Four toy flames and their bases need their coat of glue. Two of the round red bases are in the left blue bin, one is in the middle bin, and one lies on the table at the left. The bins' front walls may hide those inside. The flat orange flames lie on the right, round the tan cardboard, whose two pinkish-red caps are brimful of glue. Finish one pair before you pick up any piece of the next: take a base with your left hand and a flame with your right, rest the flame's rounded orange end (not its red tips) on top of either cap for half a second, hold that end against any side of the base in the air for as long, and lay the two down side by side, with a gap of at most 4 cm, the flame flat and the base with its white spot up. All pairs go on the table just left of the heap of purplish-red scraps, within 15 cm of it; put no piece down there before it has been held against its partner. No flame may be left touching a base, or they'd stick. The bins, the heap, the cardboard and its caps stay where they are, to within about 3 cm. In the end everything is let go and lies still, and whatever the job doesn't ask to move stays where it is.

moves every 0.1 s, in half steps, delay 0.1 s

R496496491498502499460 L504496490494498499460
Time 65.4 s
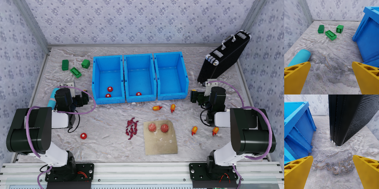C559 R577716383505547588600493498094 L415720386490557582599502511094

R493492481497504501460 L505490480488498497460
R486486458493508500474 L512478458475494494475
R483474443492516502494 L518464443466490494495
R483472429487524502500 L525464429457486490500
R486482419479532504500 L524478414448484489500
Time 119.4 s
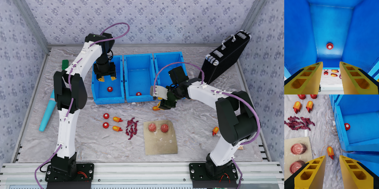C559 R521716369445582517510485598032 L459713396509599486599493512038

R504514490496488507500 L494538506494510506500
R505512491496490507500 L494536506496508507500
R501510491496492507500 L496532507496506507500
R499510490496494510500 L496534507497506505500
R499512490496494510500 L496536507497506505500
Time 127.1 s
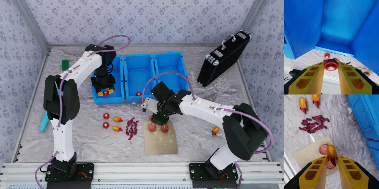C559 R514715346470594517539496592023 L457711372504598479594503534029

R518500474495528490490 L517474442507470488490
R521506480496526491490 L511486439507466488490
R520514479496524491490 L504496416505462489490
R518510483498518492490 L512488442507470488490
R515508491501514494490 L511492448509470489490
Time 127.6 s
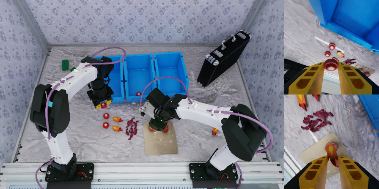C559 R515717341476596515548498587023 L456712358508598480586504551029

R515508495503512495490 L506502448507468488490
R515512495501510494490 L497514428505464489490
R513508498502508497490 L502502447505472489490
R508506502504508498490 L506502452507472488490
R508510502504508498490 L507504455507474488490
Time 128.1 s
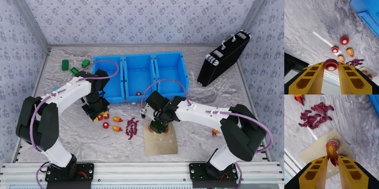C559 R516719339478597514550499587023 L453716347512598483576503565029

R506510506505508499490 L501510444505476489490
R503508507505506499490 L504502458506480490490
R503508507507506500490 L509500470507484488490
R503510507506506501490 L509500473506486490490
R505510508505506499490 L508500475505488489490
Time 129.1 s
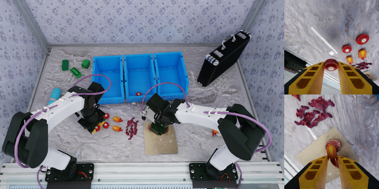C559 R516722339477596515550498586023 L450721337515598486565501576029

R518508485502506497490 L513488494502500492490
R522508483500506496490 L510490495502500492490
R522508483500506496490 L508494495
R519508484499506495490 L502498497
R520508486499506495490
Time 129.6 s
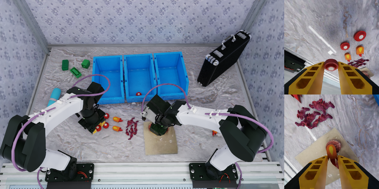C559 R516722339476595518551497586023 L451719336519597488565497576029

R520506486499506495490
R520508486499506495490
R521508485499506495490
R520506486498504492490
R519506488496504491490
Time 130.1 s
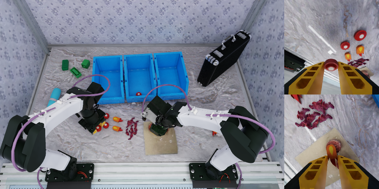C559 R516722338475595519552497585023 L451719336519597487565497576029

R518506490496502491490
R518506490495502492490
R518506490495500492490
R518506490495500492490
R517506492497500493490
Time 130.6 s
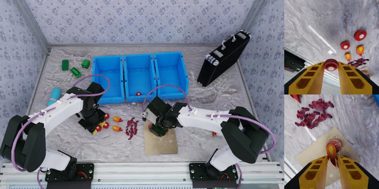C559 R516722338476595519553497585023 L451719336519597487565497576029

R513506494497500493490
R512506496
R509506496
R508506498
R508504498
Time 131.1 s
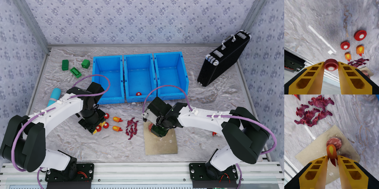C559 R517722337477596518553497585023 L451719336519597487565497576029

R508504498
R505504499
R505504499
R504504500
R504504500
R504504500
R504504500
R503504502
R502504501
R502504501
hold
R502502501
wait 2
R503506502
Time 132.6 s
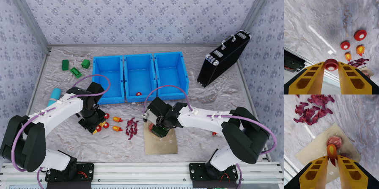C559 R518723336478596517553497585022 L451719336519597487565497576029

R503508502
R502508501
R502508501
R502508501
R502508501
R502508501
R502508501
R502508501
R502508501
R502508501
R502508501
R502508501
R502508501
R502508501
R502508501
R503508502
R503508502
R502506501
R499488502 L503502499498494499490
R498470503 L505502499497488498490
R486442503504498505490 L508506498494476491490
R468414506507496511490 L512508496491464488490
R451410515512496519490 L512506496489466487490
R407404523522492537490 L515504498491460485490
R375406524529490548490 L516502500492456483490
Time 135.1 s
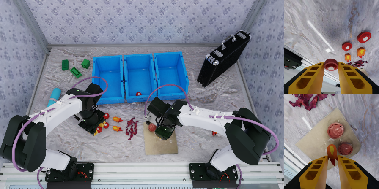C559 R522719332488599512551496586022 L452720335525596487554498584029

R381418526527492547490 L513502498493464484490
R389422535525498548490 L511496502496474488490
R374426538527498556490 L514494504497480489490
R379428541528498554490 L511494505499484490490
R354430532530494563490 L510494504499484490490
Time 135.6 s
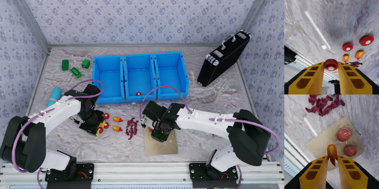C559 R516717328484598513546495589022 L453722335531594488542498591029

R369432537527496559490 L506494501498486492490
R358434533528494562490 L508494502498486492490
R350440528529492564490 L507496500497488493490
R362442526525494560490 L506496501499490495490
R354446521523492561490 L506496501499492495490
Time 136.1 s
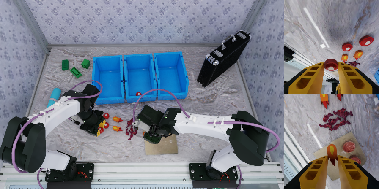C559 R506716326472594519541494591022 L453722335533594488538498593029

R352444520522494563490 L506494501499492495490
R364444520520494559490 L504494500499492495490
R354444521520494559490 L504494500500494496490
R371440527518496555490 L503496499
R354442523518494558490
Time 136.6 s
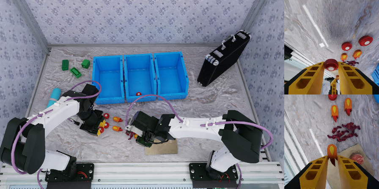C559 R497719325464591522538493592022 L454721335535593490535497594029

R368432525517496557490
R354432523517496560490
R369424526517496557490
R378420526515498556490
R389412528514498553490
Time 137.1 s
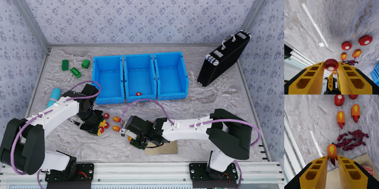C559 R491723324459589523537493593022 L454721335536593490534497594029

R376418530516498554490
R382420528514498553490
R371426531514496553490
R376418530513496555490
R379412529513496555490
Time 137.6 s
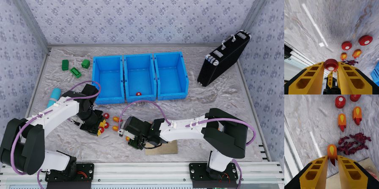C559 R488725325458588523537493593022 L454721335536593490534497594029

R387408527514496553490
R391406525513496552490
R383412527513496552490
R383414527513496552490
R384424525513496552490
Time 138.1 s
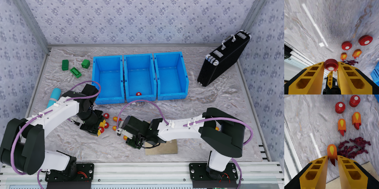C559 R484723327454585525537493593022 L454721335536593490534497594029

R394436520511496547490
R400438518511496544490
R399436520511496544490
R398432525510496546490
R397432526510496546490
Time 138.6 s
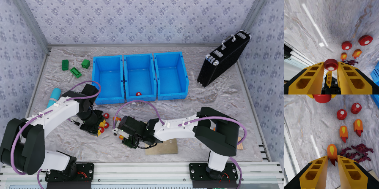C559 R481725327453585525536493593022 L454721335536593490534497594029

R398434525511496544490
R401434524511496544490
R408430521509496543490
R413428519509496543490
R414428518509496543490
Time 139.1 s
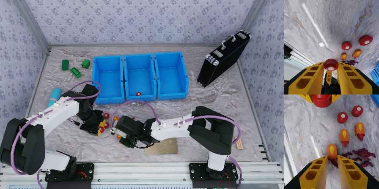C559 R479726328452584525536493593022 L454721335536593490534497594029

R416428519509496543490
R416428519509496543490
R421432518508496540490
R435444514507496535490
R452458510507498527490
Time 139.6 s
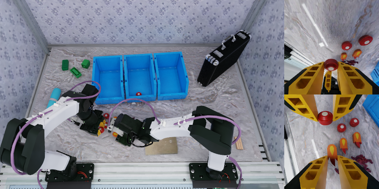C559 R473721329444579526536495593022 L454721335536593490534497594029

R464470509505498522490
R473476509506500518490
R480482506504500512490
R488490504503500507490
R493496503
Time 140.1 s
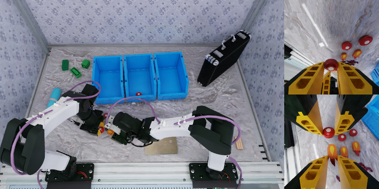C559 R469718330438573527536496593022 L454721335536593490534497594029

hold
hold
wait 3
L506502501
L511504502
L515506502
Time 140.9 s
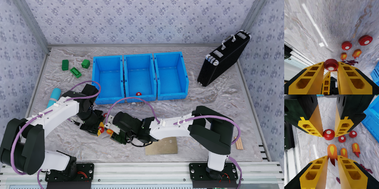C559 R468717330437573528536496593022 L454721335536593490534497594029

L516506500
L516508500
L518510502
L513510501
L509510501496496502490
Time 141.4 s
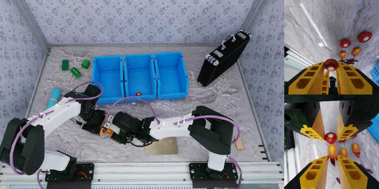C559 R468718330437573527536496593022 L457721336536593491535495594029

L507510500495496501490
L505510499
L505510499
L505510499
L505508499
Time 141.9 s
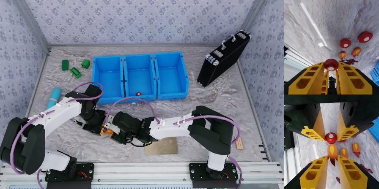C559 R469718330438573527536496593022 L457722336536593491534497594029

L504504500
R499496502
R497494501
R497494501
R496494502
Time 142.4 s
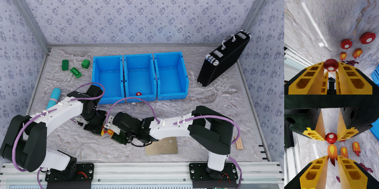C559 R469718330438574527536496593022 L457723336535593490533498594029

R497494501
R497494501
R497494501
R497494501
R497496501
R497496501
R497494501
R509502494 L499514497501502503490
R518508485 L498530496501502505490
R525524482500500500490 L496544495504502512490
R525530478498500496490 L491550495508498517490
R526532481497502493490 L487546499509496520490
R523526489497502493490 L482532506510494518490
R524534491494504487490 L480526509508494514490
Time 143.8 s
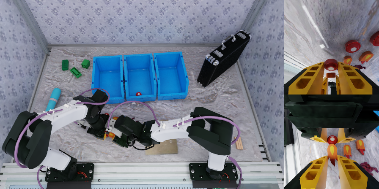C559 R470721327437573526534496594021 L459729334531594490536498593029

R526540495493504481490 L480520506505494510490
R525546494492504479490 L480522502504496509490
R525552494491504476490 L479520499504496509490
R527552493490504475490 L479518499504496509490
R530552493491504476490 L479520499501498510490
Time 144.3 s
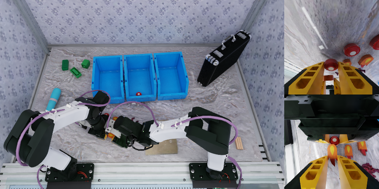C559 R469723327439575525534496594021 L459731334530595492535497594029

R530552493491504476490 L479524499501498510490
R530548493492504479490 L479524496501498510490
R529544494494504480490 L479518496502498508490
R530536493493504481490 L479512499502498508490
R529536494493504481490 L481510500502498508490
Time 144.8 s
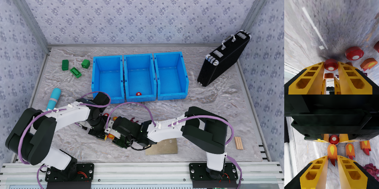C559 R470725327441577525534496594021 L459733334530595491535497594029

R527536493493504481490 L479510499502498508490
R527534493494504482490 L479510499502498508490
R527532493493504484490 L482508498502498508490
R522522495496502488490 L487504499
R515514498498502492490 L492502502
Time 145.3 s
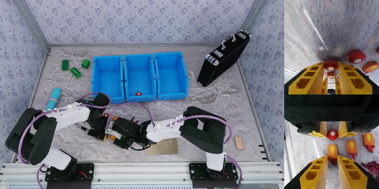C559 R472728327446581523535497594021 L457734334527596492535498594029

R510508499 L495500501
R504504500
R503504502
R504504500
R504504500
R504504500
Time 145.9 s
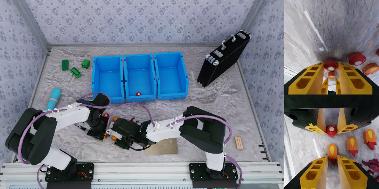C559 R472729327447581523535496593021 L457735334526596492535498594029

R503504499
R503502499
R503502499
R503504499
R503502499
hold
R503502499500500500514 L503498499501500498514
R503502499500500500511 L503498499501500498509
R503502499500500500510 L503500499501500498508
hold
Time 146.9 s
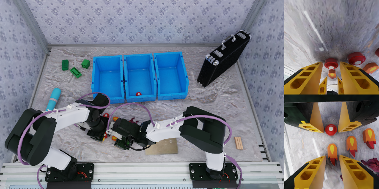C559 R473729327448582524536496593032 L456734334526596493535498594038

hold
hold
hold
R500482500 L502488501
R501466498 L503478502
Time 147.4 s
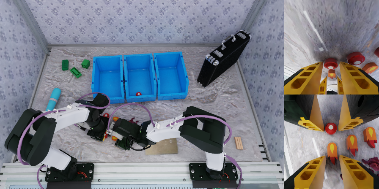C559 R473730327448582523535496593032 L457734334526596493535497594038

R511436497501504503500 L505456508
R521404496501508503500 L506436509497502501500
R538386500503522507500 L509416515498508503500
R550386502502532508500 L507408511497514505500
R571420503501542505500 L509418508493520507500
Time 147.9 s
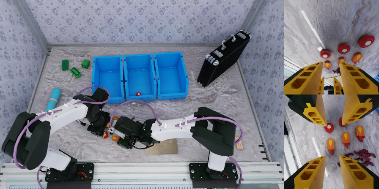C559 R478718326449582527542495591032 L459723339528596497536493593038

R591456504499546502500 L511430505492526509500
R585480503499542497500 L508450498491526511500
R585482507500542500500 L514468504491530515500
R581476510502544504500 L519478511491532515500
R576474509501540505500 L518482516493530515500
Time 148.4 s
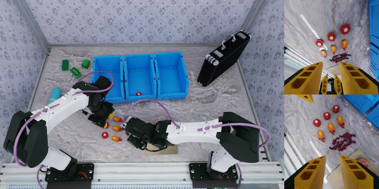C559 R494715326459583538562494578032 L464712343526596493548493587038

R580474511501542505500 L527486526496532514500
R583476513501546505500 L532492529498536515500
R580480514502542504500 L532496529498534515500
R586482513502544504500 L534500533499534513500
R591482516503546502500 L535500535499534513500
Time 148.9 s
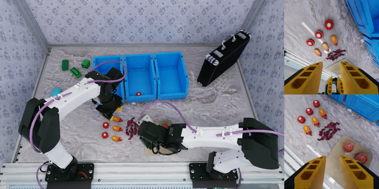C559 R507714326468582547578495562032 L472710350522597491563493577038

R587484515503544502500 L531502533499532513500
R591484516503546502500 L534504533499534513500
R596486516503548502500 L536504534498536515500
R589488515503544502500 L532504531499534513500
R595488514503544499500 L534508533501534514500
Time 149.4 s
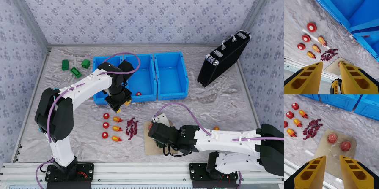C559 R522713328480582554591495541032 L481709360519598491576492564038

R598488513503546499500 L532508531500536516500
R591490511503542499500 L532508529498534515500
R597490510504544498500 L534510533499534513500
R602492509502546497500 L532512531500536516500
R594494508502542497500 L530512528500534516500
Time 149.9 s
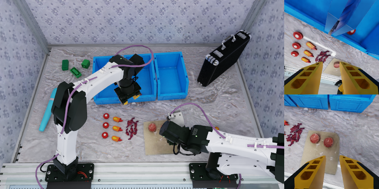C559 R536712330493581558598496517032 L489708368515598491586491550038

R599494507502542497500 L531514533500536516500
R603494504502542497500 L527514536498536515500
R594494504502538497500 L522514532498534515500
R595494502503540495500 L512518533501534514500
R598496501501540494500 L505518534503536514500
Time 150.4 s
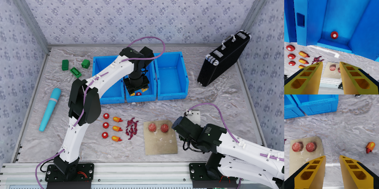C559 R552711332507581558600497492032 L497708377512599494594490533038

R592496500501538494500 L503518533504532512500
R594496499500538496500 L496524537504530509500
R594498499499536495500 L488528539503528511500
R585498498499530495500 L485530536503524511500
R576508495496524495500 L483540536500520512500
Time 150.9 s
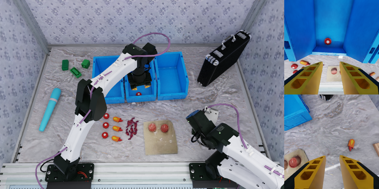C559 R570711334526580554592497460032 L500708384512599497598488516038

R565516493495520497500 L482546529499516513500
R560520494497520498500 L488548528497514512500
R531508503502508501500 L487542518497510512500
R514508511505502503500 L490542513496506510500
R509510515507500504500 L488542509495504511500
